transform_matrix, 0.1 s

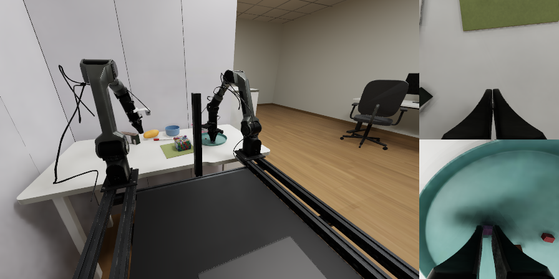R 300 -223 20, -2 -1 -100, 87 49 -2, 10. L 313 219 135, -1 -26 -97, -100 -5 2, 0. Camera -613 165 442, 85 -34 -39, -37 -93 0
right matrix: -0.487 0.873 -0.024 0.300 0.873 0.487 -0.008 -0.223 0.005 -0.025 -1.000 0.020; gripper: 0.010
left matrix: 0.052 -0.999 -0.008 0.313 -0.965 -0.049 -0.256 0.219 0.255 0.021 -0.967 0.135; gripper: 0.000

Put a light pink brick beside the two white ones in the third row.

right matrix: -0.483 0.875 -0.024 0.300 0.875 0.483 -0.008 -0.222 0.005 -0.025 -1.000 0.024; gripper: 0.006
